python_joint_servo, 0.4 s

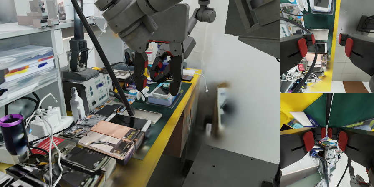R joints 15 81 73 100 95 57 7, 452 -188 24, 26 64 -72, -93 37 -1, 15. L joints -152 -97 158 -111 -70 122 -25, 290 155 132, -1 0 -100, -100 -8 1, 106. Camera -9 860 438, 43 -81 -39, -88 -47 0
right.servo_j([0.258, 1.422, 1.276, 1.752, 1.660, 1.002, 0.122])
right.gripper.move(0.015)
left.servo_j([-2.652, -1.697, 2.758, -1.944, -1.221, 2.125, -0.432])
left.gripper.move(0.106)

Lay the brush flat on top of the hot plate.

right.servo_j([0.248, 1.420, 1.279, 1.745, 1.662, 1.001, 0.120])
right.gripper.move(0.024)
left.servo_j([-2.652, -1.702, 2.761, -1.949, -1.222, 2.125, -0.441])
